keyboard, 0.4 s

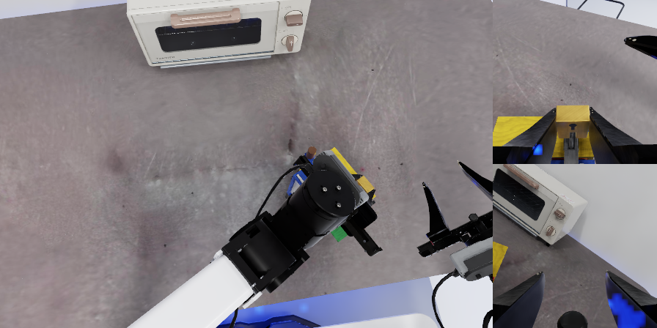R 290 515 166, -36 14 92, 76 -52 38, 52. L 181 558 166, 71 51 48, 57 -1 -82, 26. Camera 764, 0 94 34, 100 0 0

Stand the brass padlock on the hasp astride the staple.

R> d37 f21 s22 k13 e19 j14 x1 L> f1 x13
